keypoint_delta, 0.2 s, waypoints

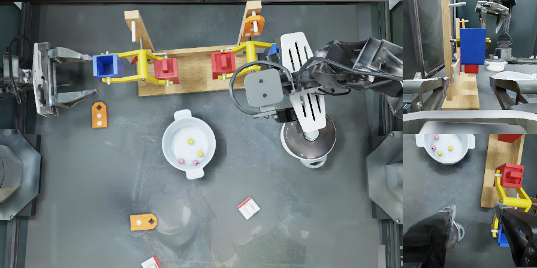R 107 636 146, -44 90 2, -23 -14 96, 53. L -238 742 208, 99 -5 9, 9 -1 -100, 59. Camera 857, -1 99 12, 100 1 0

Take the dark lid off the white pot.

R529514486509503503513507495 L500500495500500497499503506
